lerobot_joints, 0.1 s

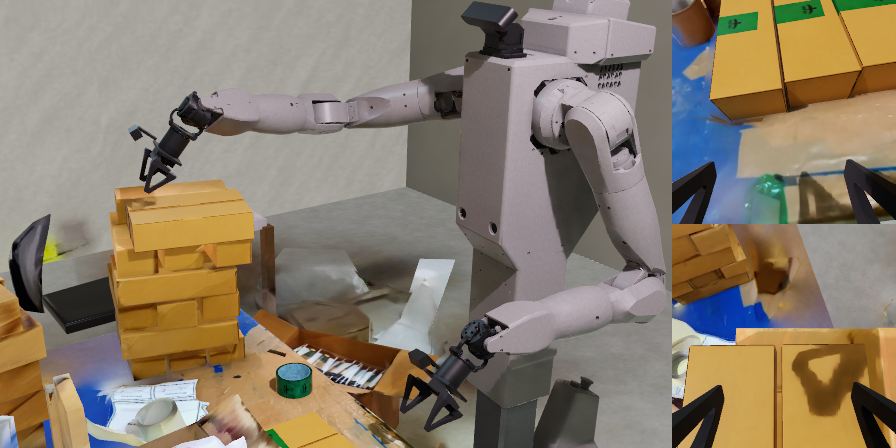R joints -68 -49 56 73 -108 -54 -48, 823 -401 495, 61 -10 -79, -15 -99 0, 89. L joints -23 8 0 -111 1 38 -2, 473 270 126, 77 7 -63, -2 -99 -13, 89. Torso joints -113. Base. Head -8 46. Camera 1269 1440 1060, -43 -83 -34, -89 46 0
{"right_j1.pos": -67.9, "right_j2.pos": -49.1, "right_j3.pos": 56.5, "right_j4.pos": 73.0, "right_j5.pos": -107.6, "right_j6.pos": -53.8, "right_j7.pos": -48.2, "right_grip.pos": 99, "left_j1.pos": -22.6, "left_j2.pos": 8.1, "left_j3.pos": 0.2, "left_j4.pos": -111.2, "left_j5.pos": 1.0, "left_j6.pos": 38.1, "left_j7.pos": -2.0, "left_grip.pos": 99, "t1.pos": -112.9, "forward.pos": 0.0, "left.pos": 0.0, "turn_left.pos": 0.0, "pan.pos": -8.0, "tilt.pos": 45.9}

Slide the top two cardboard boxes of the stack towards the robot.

{"right_j1.pos": -68.0, "right_j2.pos": -48.8, "right_j3.pos": 56.6, "right_j4.pos": 72.1, "right_j5.pos": -106.1, "right_j6.pos": -53.8, "right_j7.pos": -46.8, "right_grip.pos": 99, "left_j1.pos": -22.6, "left_j2.pos": 8.1, "left_j3.pos": 0.2, "left_j4.pos": -111.2, "left_j5.pos": 1.0, "left_j6.pos": 38.1, "left_j7.pos": -2.0, "left_grip.pos": 99, "t1.pos": -112.9, "forward.pos": 0.0, "left.pos": 0.0, "turn_left.pos": 0.0, "pan.pos": -8.0, "tilt.pos": 45.9}
